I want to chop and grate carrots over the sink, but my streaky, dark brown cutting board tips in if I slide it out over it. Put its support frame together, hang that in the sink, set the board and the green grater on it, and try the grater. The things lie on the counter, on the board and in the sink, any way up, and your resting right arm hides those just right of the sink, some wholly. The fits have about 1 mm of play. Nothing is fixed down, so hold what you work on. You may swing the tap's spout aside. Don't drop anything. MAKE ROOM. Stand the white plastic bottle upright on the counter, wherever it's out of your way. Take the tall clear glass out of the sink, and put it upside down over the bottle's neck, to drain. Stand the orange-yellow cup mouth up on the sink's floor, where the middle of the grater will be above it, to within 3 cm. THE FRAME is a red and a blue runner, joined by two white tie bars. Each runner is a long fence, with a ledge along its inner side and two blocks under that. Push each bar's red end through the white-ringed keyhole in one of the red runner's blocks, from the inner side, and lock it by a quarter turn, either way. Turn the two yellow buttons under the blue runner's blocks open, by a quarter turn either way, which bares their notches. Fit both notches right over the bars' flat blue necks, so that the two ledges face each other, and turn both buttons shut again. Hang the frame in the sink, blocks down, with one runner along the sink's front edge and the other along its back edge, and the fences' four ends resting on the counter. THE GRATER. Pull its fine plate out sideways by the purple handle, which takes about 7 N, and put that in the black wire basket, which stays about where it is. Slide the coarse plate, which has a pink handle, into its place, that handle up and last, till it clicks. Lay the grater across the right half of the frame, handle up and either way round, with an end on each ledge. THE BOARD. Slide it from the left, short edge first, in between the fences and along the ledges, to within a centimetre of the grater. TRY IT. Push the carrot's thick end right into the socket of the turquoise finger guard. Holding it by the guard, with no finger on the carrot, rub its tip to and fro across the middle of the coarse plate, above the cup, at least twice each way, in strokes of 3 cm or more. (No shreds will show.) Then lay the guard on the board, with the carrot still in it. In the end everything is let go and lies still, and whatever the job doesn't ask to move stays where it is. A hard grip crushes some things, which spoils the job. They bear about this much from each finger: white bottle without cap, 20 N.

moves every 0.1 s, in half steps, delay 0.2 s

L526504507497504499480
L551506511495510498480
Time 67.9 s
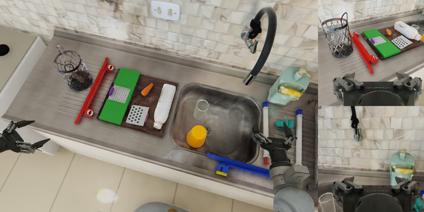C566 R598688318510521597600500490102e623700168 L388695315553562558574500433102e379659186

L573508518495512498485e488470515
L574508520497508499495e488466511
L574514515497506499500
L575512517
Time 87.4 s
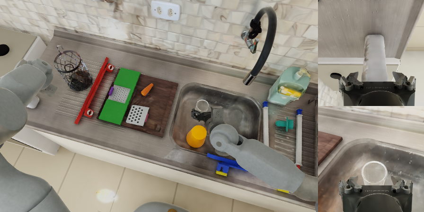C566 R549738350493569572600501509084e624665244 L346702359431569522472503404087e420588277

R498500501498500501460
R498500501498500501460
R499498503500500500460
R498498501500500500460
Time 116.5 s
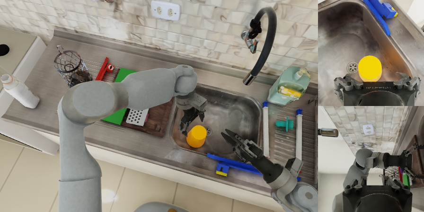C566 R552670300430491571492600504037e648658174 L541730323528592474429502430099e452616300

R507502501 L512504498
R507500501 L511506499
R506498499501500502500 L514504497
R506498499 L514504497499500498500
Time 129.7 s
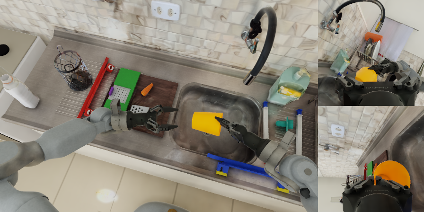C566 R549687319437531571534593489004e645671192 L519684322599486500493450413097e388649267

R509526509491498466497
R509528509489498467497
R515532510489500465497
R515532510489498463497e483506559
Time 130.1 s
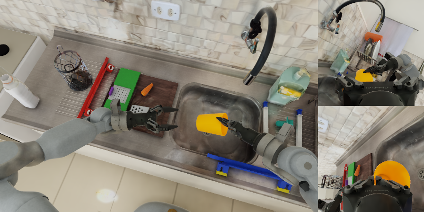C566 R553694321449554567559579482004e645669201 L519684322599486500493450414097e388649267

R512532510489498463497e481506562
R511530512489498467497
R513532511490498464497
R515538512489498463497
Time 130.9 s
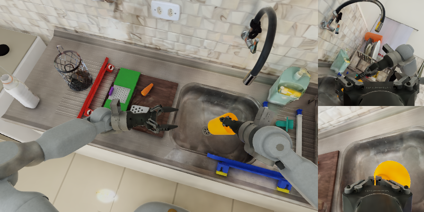C566 R561709325485581557590535473004e637667225 L519684322599486500493450414097e388649267

R524550512490498460497
R520558512492496463497
R516562509493496470497e473476544
R514554504494498476497e481466537
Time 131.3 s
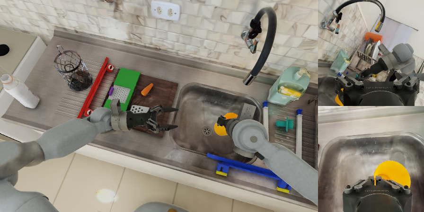C566 R564717328504585552595512473004e633662235 L519684322599486500493450414097e388649267

R512538505497500486497
R506534503498500492497
R504532500e493482513
R501530497498500496497e494474514
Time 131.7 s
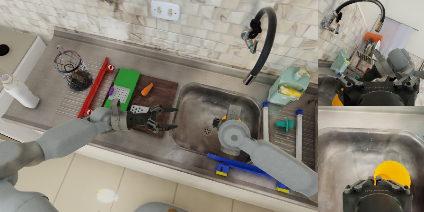C566 R567728329518585550596495474004e628658242 L519684322599486500493450414097e388649267

R505518502499500494497
R503514501
R502516499
R502516499498498496497e495474512
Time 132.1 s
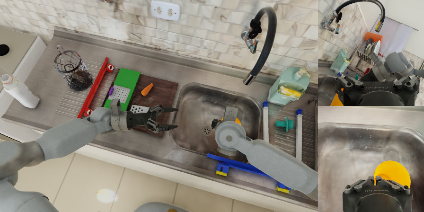C566 R568733330520585549596492474004e627656244 L519684322599486500493450414097e388649267

R501518497e494468514
R504510503
R504508500
R502506499
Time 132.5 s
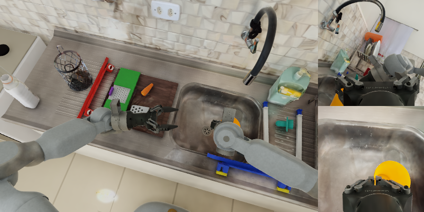C566 R568735329521585549596491475004e627653246 L519684322599486500493450414097e388649267

R499504498
R501504497
R501504497
R499504498
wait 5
R500506500
R500512500497502499497
R500510500
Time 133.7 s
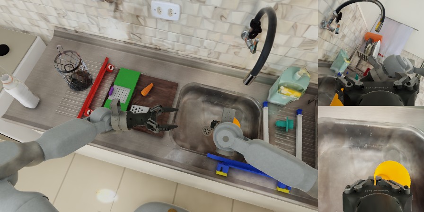C566 R568737330521585549596491475004e626652246 L519684322599486500493450414097e388649267

R501508502e496478509
R501512502e496474509
R503504505
R502506504497500499497
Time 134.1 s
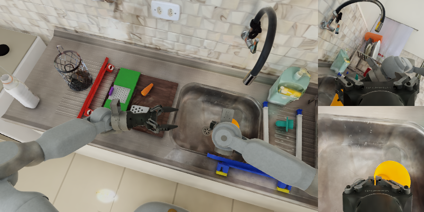C566 R568739329521586547596490474004e625652247 L519684322599486500493450414097e388649267

R500508504
R499506503
R500500500
R500500500
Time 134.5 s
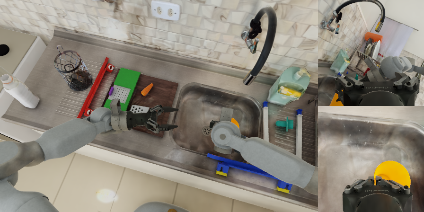C566 R568740330522586547596489474004e624650249 L519684322599486500493450414097e388649267

R500498500
hold
R500498500500500500521
R500498500500500500521
R500498500500500500517
R500498500500500500505
hold
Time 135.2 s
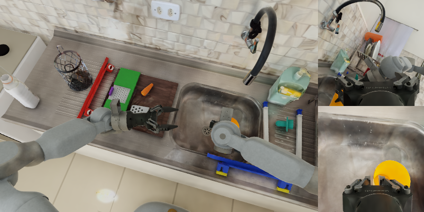C566 R568740330522586546596489474021e624650249 L519684322599486500493450414097e388649267

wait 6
R493476488
R487452475503498501500
R487444475506480503500
R494454472509466504500e553458447
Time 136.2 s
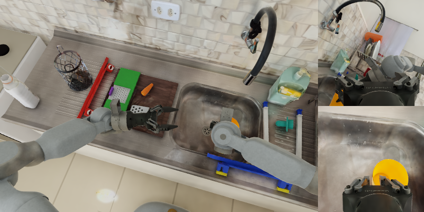C566 R568739329523586545596489474024e625649248 L519684322599486500493450414097e388649267

R509470475510464506500e559466432
R510484477507462505500
R516492475505464504500
R516492475505464504500
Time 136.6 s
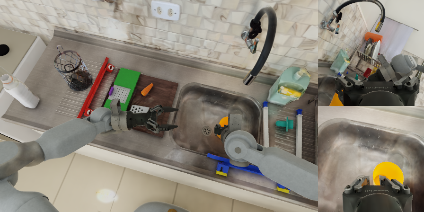C566 R567729324507583555600493497024e635642237 L519684322599486500493450414097e388649267

R516492475503464505500
R516494471501464506500
R515492469500464504500e525458444
R514492467499464503500e516450453
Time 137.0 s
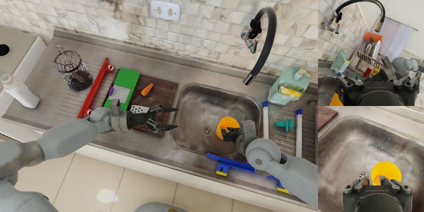C566 R570727319488581557597497524024e643639223 L519684322599486500493450414097e388649267

R514486467496462502500
R514488463495464503500
R519484463493466504500
R520482456490466503500e501448477
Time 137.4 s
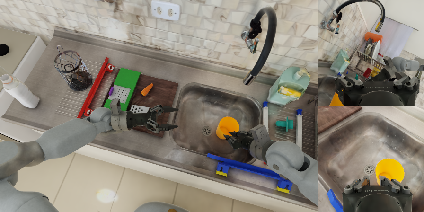C566 R572725312472581551588500548024e647633214 L519684322599486500493450414097e388649267

R527478456489466501500e496438484
R532476454487466498500
R539476450484468499500
R543476448482468500500
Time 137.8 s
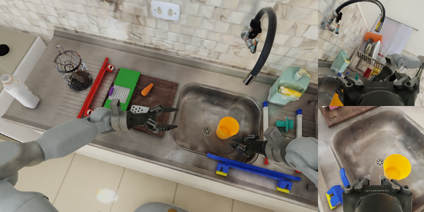C566 R576721302457584534569507572024e647623208 L519684322599486500493450414097e388649267

R549480452481470499500e482444509
R549484452480470497500e477440521
R554490456478472493500
R548494463481476494500
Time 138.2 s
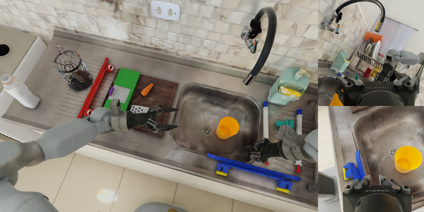C566 R584716290451587511550518585024e646615208 L519684322599486500493450414097e388649267

R534498478486484496500
R526500482486486496500
R524502481486484494500e475476538
R524502485486486496500e475476538
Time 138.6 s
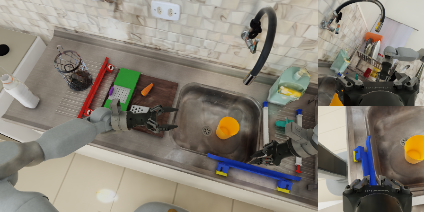C566 R591714283453588494538526589024e643610213 L519684322599486500493450414097e388649267

R520502487489490497500
R515502494494494497500
R510502493494492497500
R511502490492490497500
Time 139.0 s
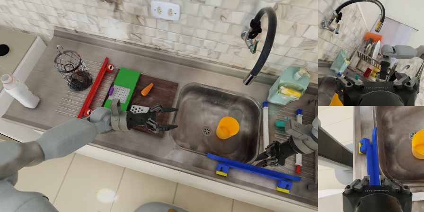C566 R596714280457588481530534589024e638606219 L519684322599486500493450414097e388649267

R512504489489490497500e475484534
R515504490488490495500e472482537
R514502493491492496500
R509502500
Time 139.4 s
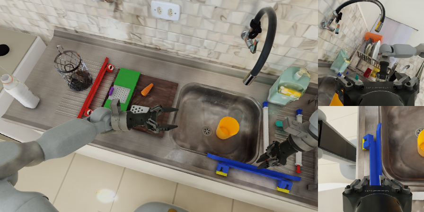C566 R598714278460588473524539589024e635604224 L519684322599486500493450414097e388649267

R505504497
R503502496
hold
hold
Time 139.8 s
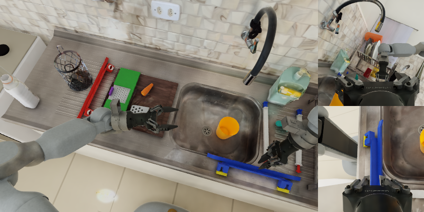C566 R599714278462587470523541589024e633603227 L519684322599486500493450414097e388649267

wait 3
R500520496499500498528
R499536494499500498528
R499540489497498499520
R498522492497498499505
R495518496e490494512
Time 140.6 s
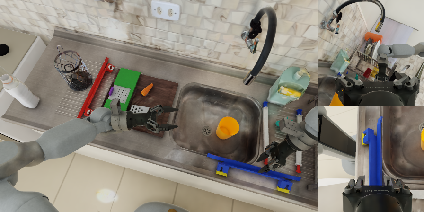C566 R599718277463587469523541588049e633604228 L519684322599486500493450414097e388649267

R495518498e490494512
R497516495
R496514497
R495516496
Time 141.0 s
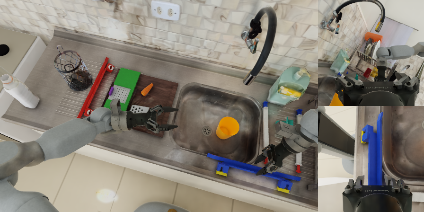C566 R599722276463587468522542588051e632605230 L519684322599486500493450414097e388649267

R494516497
R494516497
R494510497e491494509
R496504497e492490506
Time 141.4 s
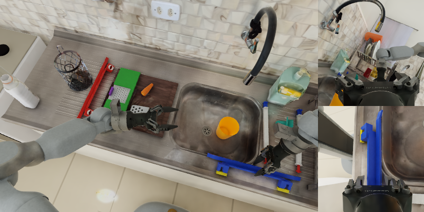C566 R598725276463587468522542588051e632606231 L519684322599486500493450414097e388649267

hold
hold
hold
hold
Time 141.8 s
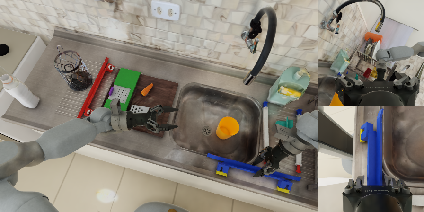C566 R598726275463587468522542588051e631605232 L519684322599486500493450414097e388649267

R498498501500500500460
R498500501500500500460
R500500500500500500460
R500500500500500500463
R500500500500500500463
